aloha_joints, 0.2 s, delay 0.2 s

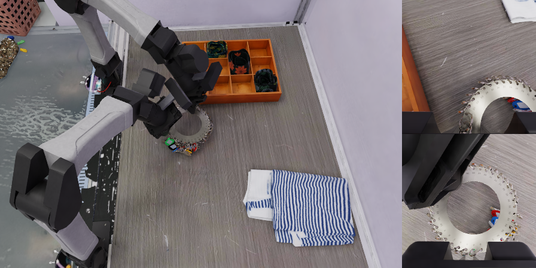R joints 62 103 80 -43 14 31, 202 31 84, 40 22 -89, 48 -88 0, 11. L joints -29 89 59 -27 3 -8, 299 121 73, 44 -31 -84, -41 -91 11, 28. Camera 291 -361 832, 3 45 -89, 100 -7 0
[-0.511, 1.553, 1.027, -0.478, 0.049, -0.135, 0.37, 1.084, 1.802, 1.388, -0.746, 0.250, 0.533, 0.15]

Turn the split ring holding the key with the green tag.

[-0.511, 1.553, 1.025, -0.477, 0.045, -0.128, 0.00, 1.081, 1.808, 1.365, -0.734, 0.257, 0.522, 0.15]
